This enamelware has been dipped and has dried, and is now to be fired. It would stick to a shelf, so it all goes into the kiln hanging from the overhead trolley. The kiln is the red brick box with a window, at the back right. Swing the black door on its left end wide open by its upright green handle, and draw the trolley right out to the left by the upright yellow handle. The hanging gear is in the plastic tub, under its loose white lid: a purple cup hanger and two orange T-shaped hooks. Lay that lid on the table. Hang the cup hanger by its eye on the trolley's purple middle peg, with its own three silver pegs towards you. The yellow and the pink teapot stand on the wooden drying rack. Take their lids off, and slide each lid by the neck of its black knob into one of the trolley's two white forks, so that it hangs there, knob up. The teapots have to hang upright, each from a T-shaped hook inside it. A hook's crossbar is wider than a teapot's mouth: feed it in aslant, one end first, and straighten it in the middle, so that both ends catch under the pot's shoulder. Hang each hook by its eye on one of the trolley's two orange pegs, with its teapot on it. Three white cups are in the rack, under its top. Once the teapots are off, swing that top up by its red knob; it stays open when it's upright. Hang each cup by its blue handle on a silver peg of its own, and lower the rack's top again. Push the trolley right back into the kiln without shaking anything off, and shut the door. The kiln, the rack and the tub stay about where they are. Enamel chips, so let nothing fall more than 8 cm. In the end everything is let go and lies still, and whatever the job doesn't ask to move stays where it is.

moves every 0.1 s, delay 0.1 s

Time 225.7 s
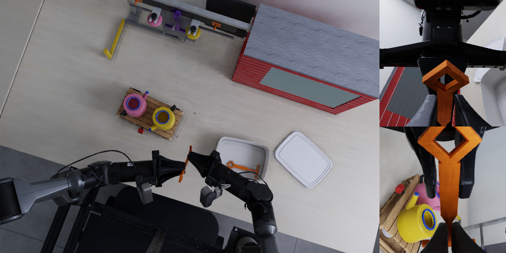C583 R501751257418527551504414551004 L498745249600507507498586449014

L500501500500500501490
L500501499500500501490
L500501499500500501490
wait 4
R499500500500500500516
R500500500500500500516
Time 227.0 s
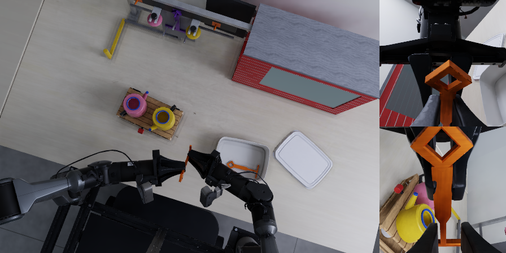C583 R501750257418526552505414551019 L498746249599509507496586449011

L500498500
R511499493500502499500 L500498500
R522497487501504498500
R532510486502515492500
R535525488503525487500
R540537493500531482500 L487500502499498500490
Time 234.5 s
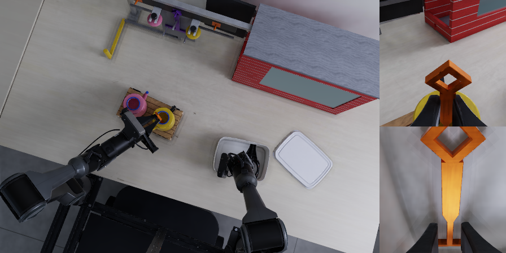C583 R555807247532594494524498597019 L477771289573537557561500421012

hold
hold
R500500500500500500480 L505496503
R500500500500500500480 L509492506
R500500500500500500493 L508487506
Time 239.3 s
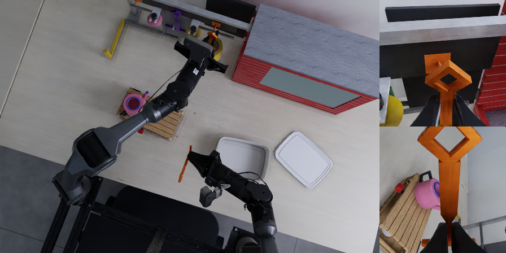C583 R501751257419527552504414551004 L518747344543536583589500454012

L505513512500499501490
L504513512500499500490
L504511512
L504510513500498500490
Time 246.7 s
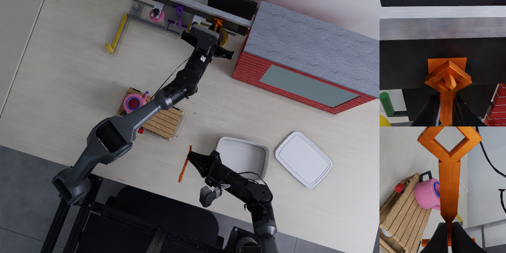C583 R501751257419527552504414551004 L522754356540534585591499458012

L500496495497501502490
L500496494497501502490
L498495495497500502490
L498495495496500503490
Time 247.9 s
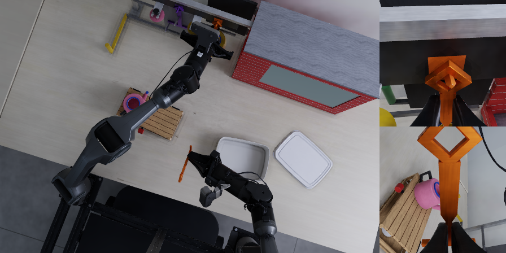C583 R501751257419527552504414551004 L521753354539543581590499457012

L499497499
hold
hold
hold
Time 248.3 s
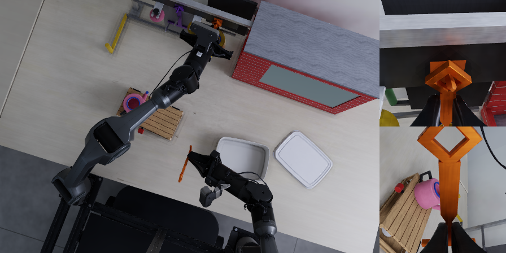C583 R501751257419527552504414551004 L521752354539543582590499457012

hold
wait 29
L500498494
L500496489500501501490
L498494486500502501490
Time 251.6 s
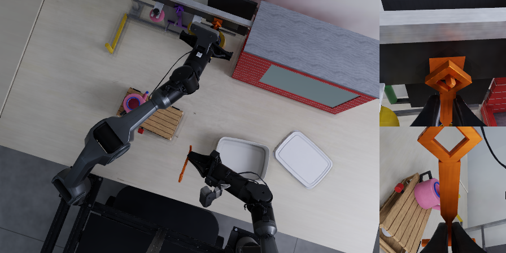C583 R501751257419527552504414551004 L521752353539543581590499457012

L496491485500502502490
L492495485499505502490
L490500485497509502490
L491512487497515500490
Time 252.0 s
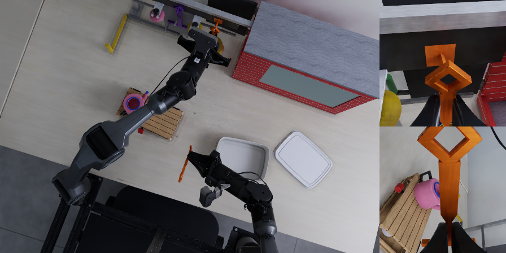C583 R501751257419527552504414551004 L519751346542546578588501452012

L493521491498520498490
L492531494502521495490
L491535495504521493490
L496523495505513493490
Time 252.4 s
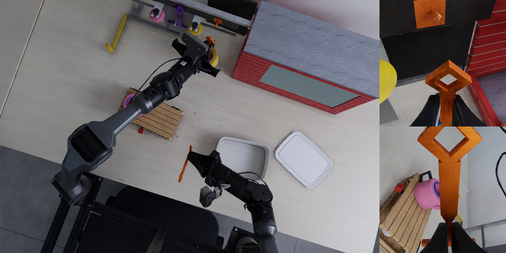C583 R501751257419527552504414551004 L515762343559547566576498435012

L498521495509508494490
L497523497512503493490
L498527499510501494490
L499531502507499496490
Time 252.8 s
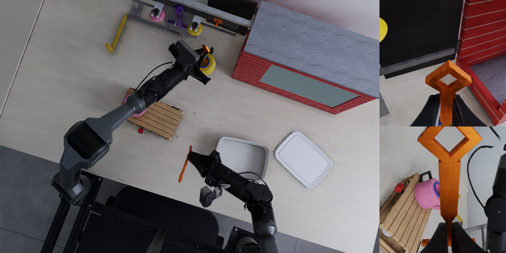C583 R501751257419527552504414551004 L513770341566539564570498429012

L502525502504500498490
L503517502503500498490
L502512502502500498490
L502511502
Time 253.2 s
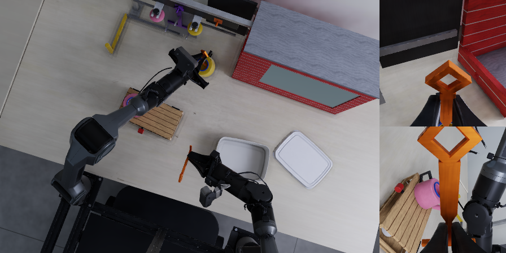C583 R501751257419527552504414551004 L513778341566538565570500428012

L501514501
L499516500
L498518499
L497519499
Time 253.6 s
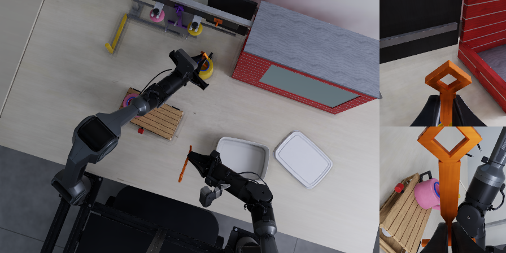C583 R501751257419527552504414551004 L513781341567537565570500428012

L498516499
L498513500
L499509501
L499507501
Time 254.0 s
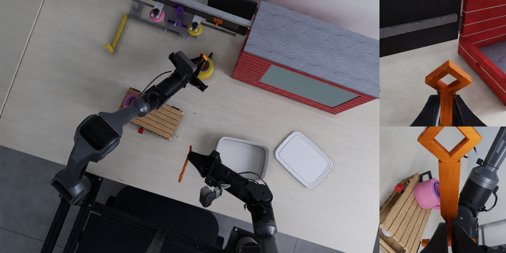C583 R501751257419527552504414551004 L513784340567536565570500428012

L499507501
L499506501
L499506500
L499504500
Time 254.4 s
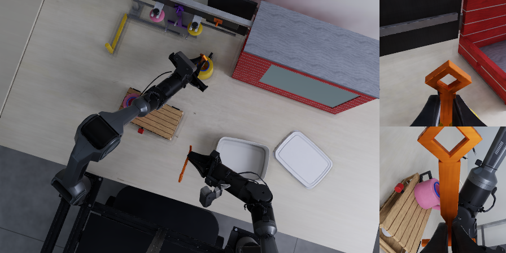C583 R501751257419527552504414551004 L513785340567536565570500428012

hold
hold
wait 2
L499500496
L499501493
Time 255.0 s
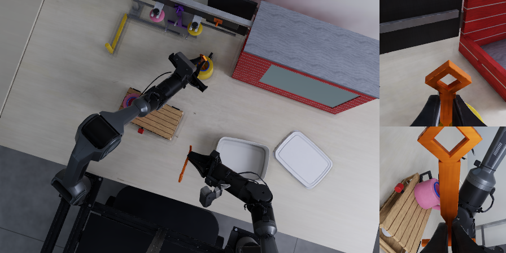C583 R501751257419527552504414551004 L512786340567536565570500429012

L498501491501501500490
L499498490
L500494494
L501492497
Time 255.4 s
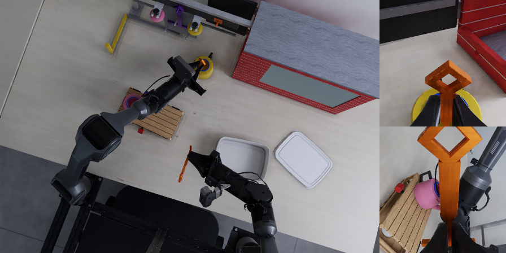C583 R501751257419527552504414551004 L511788337567537565570500428012

L501492499
L501493500
L501493500
L501494500
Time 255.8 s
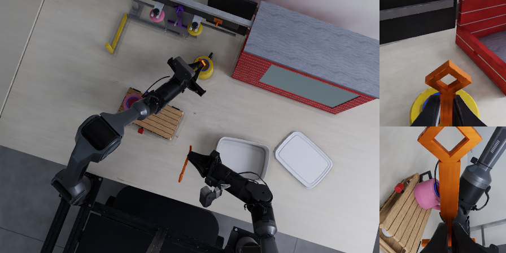C583 R501751257419527552504414551004 L511788337567537565569500428012

L501495499
L501497499
hold
hold
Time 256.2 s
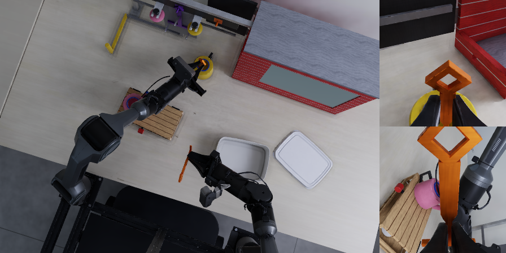C583 R501751257419527552504414551004 L512786337567536565569500428012

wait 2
L501496506
L502493511
L502488510
L501487506
L498487504
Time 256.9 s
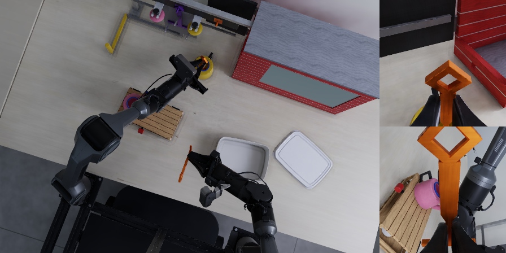C583 R501751257419527552504414551004 L513783338568535565569500428012

L498486504
L498483504
L498481503
L499473503498500500490
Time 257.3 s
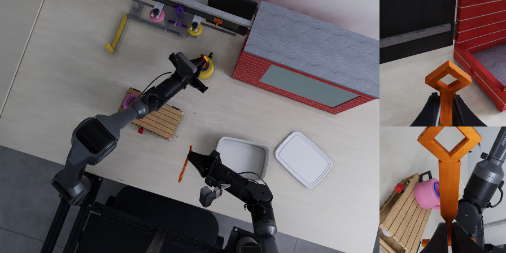C583 R501751257419527552504414551004 L513779338568536564569500428012

L499463504
L503456503496500500490
L506453502493499501490
L507453502492494504490
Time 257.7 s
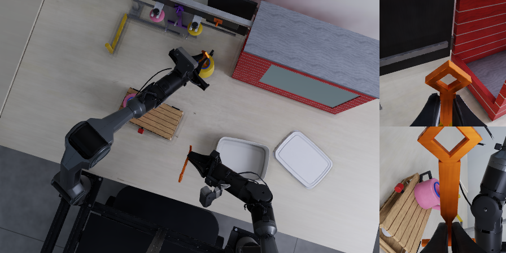C583 R501751257419527552504414551004 L514769338568538563569498427012

L506462500492493505490
L504469501496490504490
L504468501500483502490
L504461505505477501490
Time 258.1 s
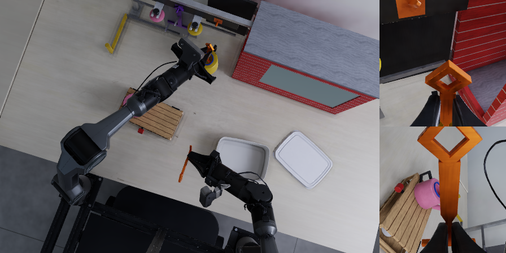C583 R501751257419527552504414551004 L517757338561547564574495433012

L504464517508477499490
L505473526508480497490
L501493530505488499490
L496506531502492501490
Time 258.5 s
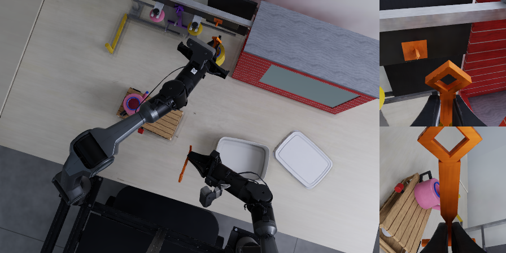C583 R501751257419527552504414551004 L521747342549540577585498447012

L493506523501495501490
L492501515501496501490
L493497509501496501490
L495495507501497500490
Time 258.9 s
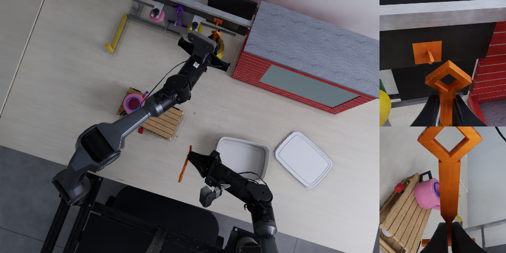C583 R501751257419527552504414551004 L521750346547541578586499449012

L495496507501497501490
L495498507501497501490
L495498505
L496499504
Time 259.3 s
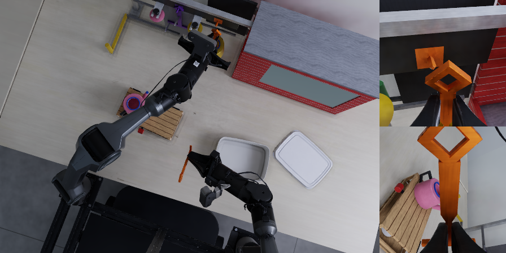C583 R501751257419527552504414551004 L520749347545540579587499451012

L497499503
L499499502
hold
hold
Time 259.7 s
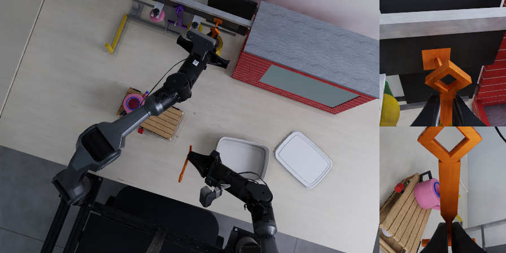C583 R501751257419527552504414551004 L520749348544540580588499452012

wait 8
L500502503
L501503507500499499490
L501504510
L501504511
L500503508
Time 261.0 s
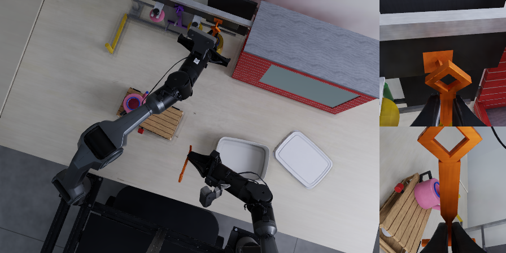C583 R501751257419527552504414551004 L520750350544540580588500452012

L500501504
hold
hold
hold
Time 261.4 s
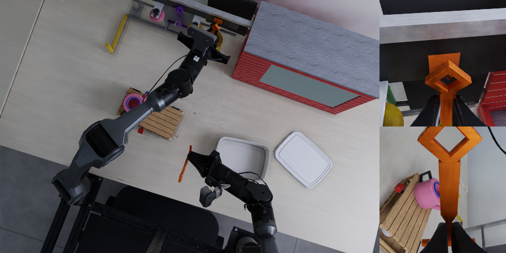C583 R501751257419527552504414551004 L520751351543540581588500453012

hold
hold
hold
hold
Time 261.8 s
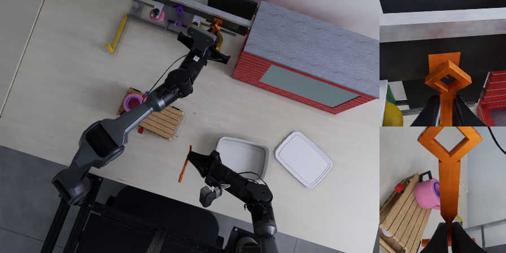C583 R501751257419527552504414551004 L520751351543540581588499453012

hold
hold
L503500503501500499490
L505502506
L505504509501499499490
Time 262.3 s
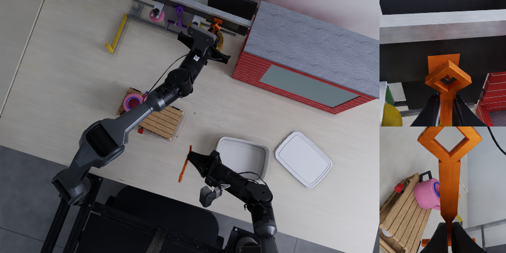C583 R501751257419527552504414551004 L520751352544540581588499453012

L504506510
L503507509
L502507508
L501505505
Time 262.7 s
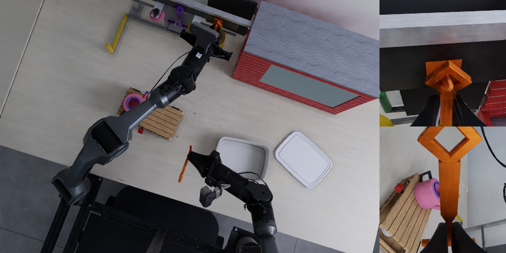C583 R501751257419527552504414551004 L522753355544539581588499453012

L501503502
hold
hold
hold
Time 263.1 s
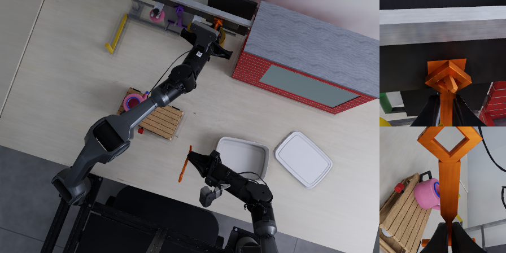C583 R501751257419527552504414551004 L522754356543539581589499453012

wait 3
L500501500500499500516
L500500500500499500516
L500500500500499500512
L499503500
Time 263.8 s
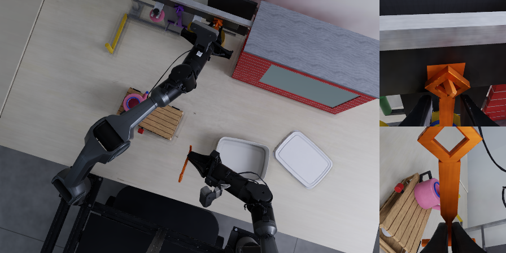C583 R501751257419527552504414551004 L522753356544538582588498453026

L498504500
L498504500
L498504500
L498504500
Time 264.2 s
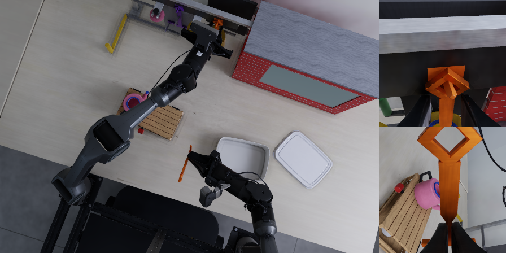C583 R501751257419527552504414551004 L522752356543538582589498454026

L498504500
L495499489
L492494477500501501500
L488488467500503501500
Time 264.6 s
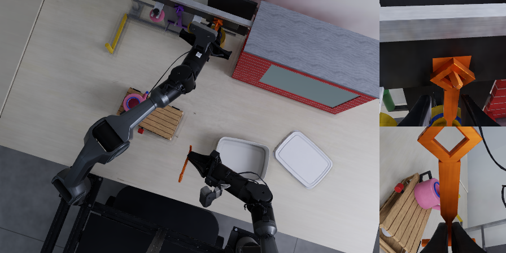C583 R501751257419527552504414551004 L520755354541540582589500455026

L488481462501505502500
L485482449503515507500
L484486437504525513500
L482490427508533515500
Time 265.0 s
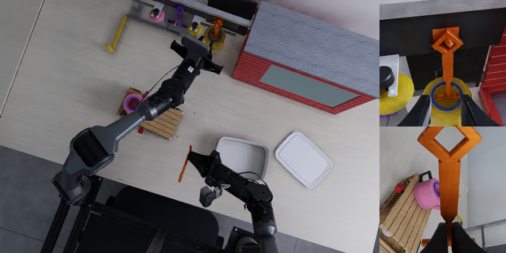C583 R501751257419527552504414551004 L512750339547543577583508445026

L482491422511537516500
L482493419514537512500
L482493418517538511500
L485494427516533507500
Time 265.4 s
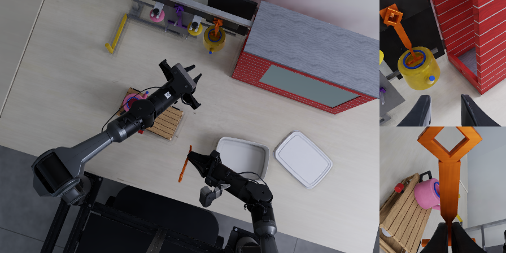C583 R501751257419527552504414551004 L505748313567545559552527419026

L489494444516525502500
L487493442518525500500
L483492432522527497500
L480490422525530495500
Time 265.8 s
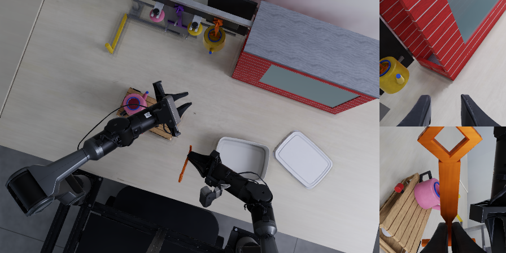C583 R501751257419527552504414551004 L498748293580540544524545414026

L480489418529531492500
L479488419529529490500
L479488421531527487500
L479488424530526486500
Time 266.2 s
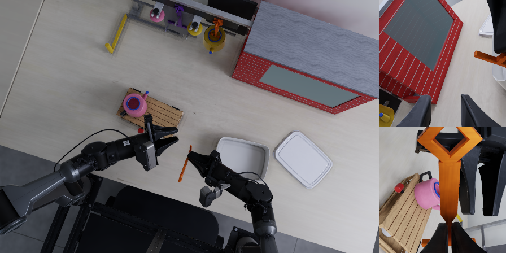C583 R501751257419527552504414551004 L491747270593526526502567426026

L483488440524520486500
L487488454518515488500
L494489475510508491500
L498491489505504494500
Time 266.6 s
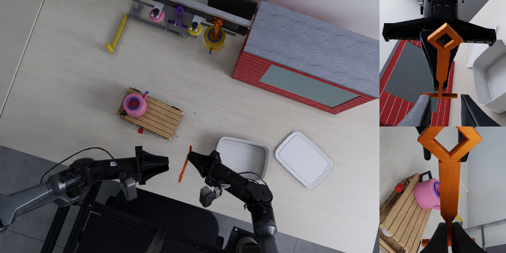C583 R501751257419527552504414551004 L486746249599511508495585448026

L500492496501501495500
L500493498500501496500
L500494498500501497500
L500493499499500497500
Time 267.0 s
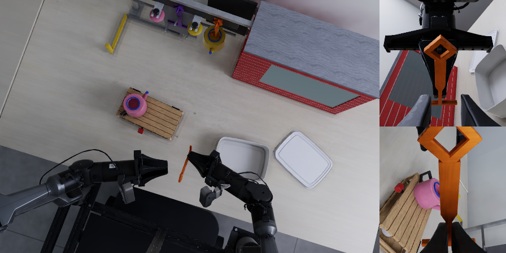C583 R501751257419527552504414551004 L486745249599509507496586449026

L500495499
L500496500
L500497500
hold
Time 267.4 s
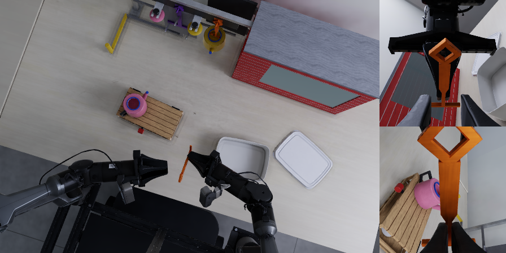C583 R501751257419527552504414551004 L486744249600507507497586449026

hold
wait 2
L510500500
L520501500
L526500501
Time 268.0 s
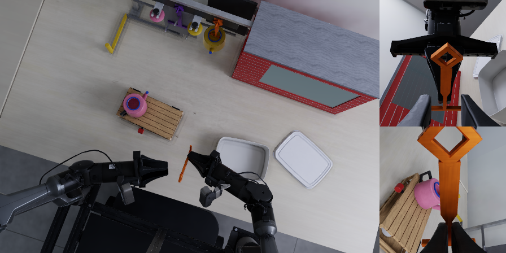C583 R501751257419527552504414551004 L487743248600506506498586448026

L527501503
L524502503
L522501503
L515501502
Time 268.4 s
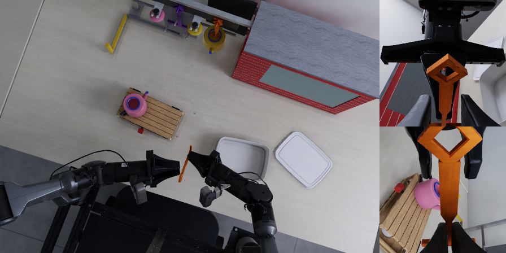C583 R501751257419527552504414551004 L496744249600507507497585448026

L508500502
L504500501
L503500500
L502501500
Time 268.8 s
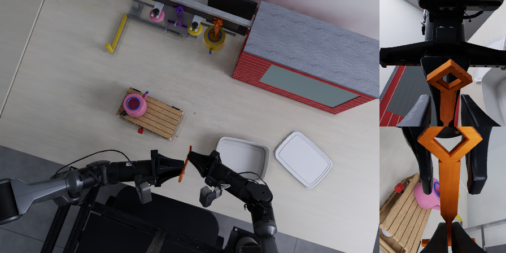C583 R501751257419527552504414551004 L497744249600507507498585448026

L502501501
L502501501
hold
hold
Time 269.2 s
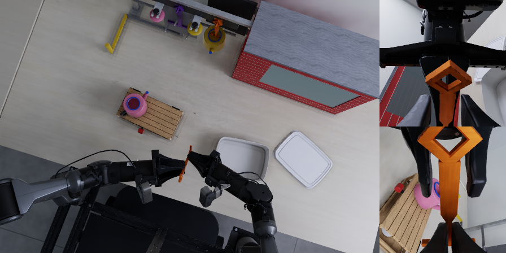C583 R501751257419527552504414551004 L498745249600507507497586448026

hold
hold
L500500500501501499474
L500500500501501500474
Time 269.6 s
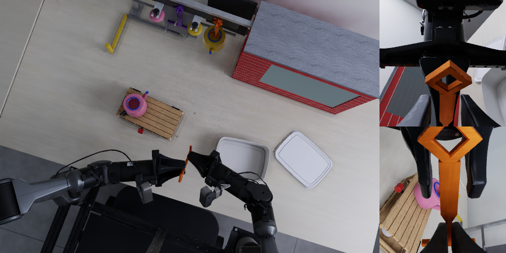C583 R501751257419527552504414551004 L498745249600507506498586448013

L500500499500501500488
L499500499500500500490
L499500499500500500490
L499501500500500500490
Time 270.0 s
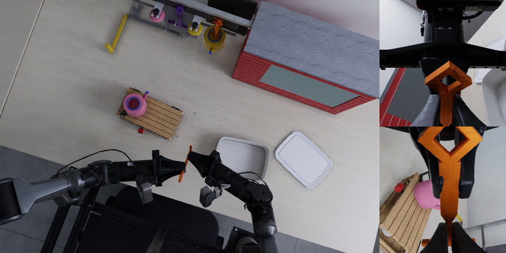C583 R501751257419527552504414551004 L498745249600507506497586449011

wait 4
R500500500500500500516
R500500500500500500516
R500500500500500500512
hold
hold
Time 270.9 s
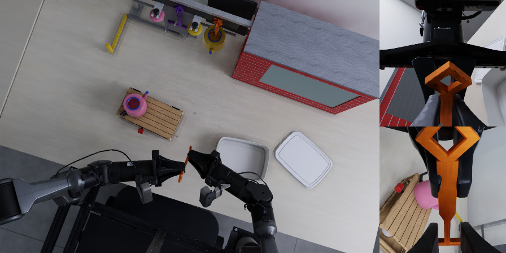C583 R501751257419527552504414551019 L498745249600507506497586449011

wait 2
R510497494500502501500
R520495489499503501500
R522499491495514506500
R518507494490524510500
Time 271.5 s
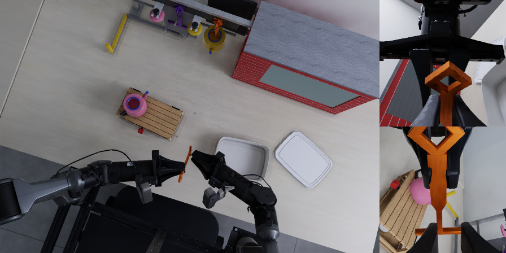C583 R506748256421525557509414550019 L498745249600507506497586449011

R516513502485531513500 L489499501
R518515509481535514500 L477499502499498500490
R519516511477535515500 L462504514497490502490
R519518510474534516500 L452511526494482505490
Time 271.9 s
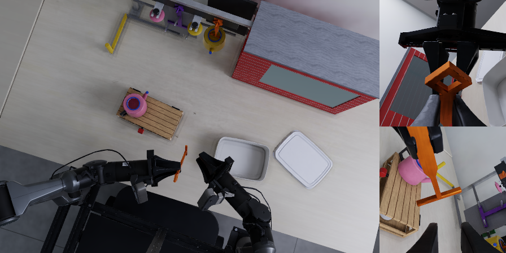C583 R509750257438525575536424555019 L493744249600505507499586449011

R518518508471531517500 L444518540490473506490
R516518507470529517500 L439521548486468506490
R514513507470528517500 L437522550483465504490
R512511506470527517500 L436522550481464502490
